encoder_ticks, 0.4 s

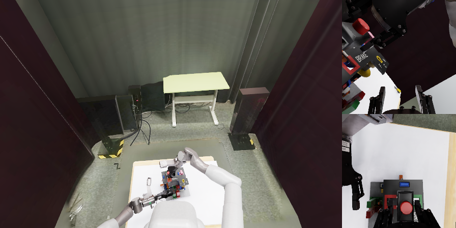R joints 70 25 -83 -73 22 28 62, 454 17 222, -7 48 -88, 99 15 0, 40. L joints -12 46 58 -92 -81 5 -39, 330 -5 208, 27 -96 0, -56 -16 81, 60. Camera -55 -9 1386, 71 -2 -71, -6 -100 -3
2847,2327,1099,1218,2293,2368,2748,40,1915,2566,2707,1002,1124,2108,1600,60

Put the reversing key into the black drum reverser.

2869,2396,1129,1156,2324,2405,2765,41,1915,2566,2707,1002,1124,2108,1600,59
